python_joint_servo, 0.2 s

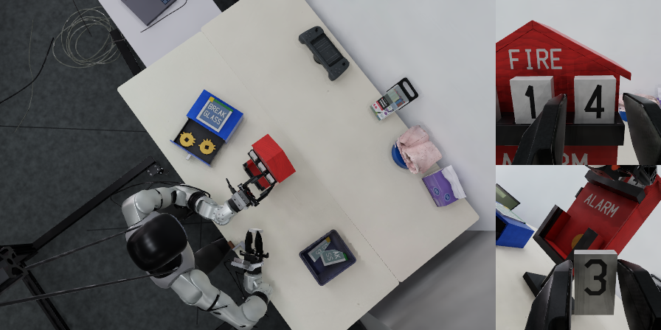R joints -40 -71 85 16 -20 -70 -68, 233 -127 142, 56 77 30, 53 -61 59, 26. L joints -50 -2 -39 -18 -14 38 59, 356 -26 276, 97 -2 25, -2 -100 -1, 36. Camera 229 -99 1504, 9 12 -99, 80 -60 0
right.servo_j([-0.700, -1.237, 1.479, 0.280, -0.351, -1.226, -1.182])
right.gripper.move(0.026)
left.servo_j([-0.874, -0.029, -0.675, -0.311, -0.247, 0.661, 1.023])
left.gripper.move(0.036)

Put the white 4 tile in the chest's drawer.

right.gripper.move(0.013)
left.servo_j([-0.878, -0.027, -0.664, -0.308, -0.255, 0.662, 1.014])
